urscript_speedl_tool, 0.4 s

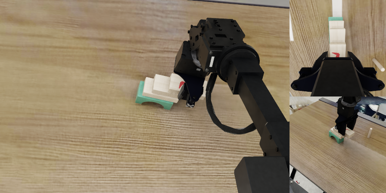R 177 655 317, -1 100 2, 16 -1 99, 36. Camera 729, 15 90 40, 99 -16 0

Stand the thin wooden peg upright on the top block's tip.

speedl(in_tool([-0.016, 0.033, -0.066, 0.03, 0.01, 0.15]), a=5)
rq_move(92)
